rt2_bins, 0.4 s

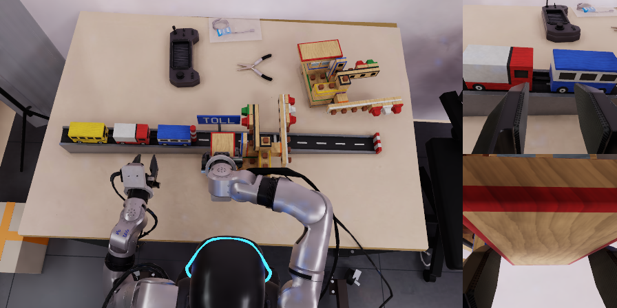R 346 34 167, 65 4 -76, -5 100 0, 63. L 332 234 144, 97 2 -26, 2 -100 0, 35. Camera 49 -6 985, 34 2 -94, 6 -100 0

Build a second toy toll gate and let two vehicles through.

0 127 127 123 128 128 128 184 128 128 128 128 128 128 143
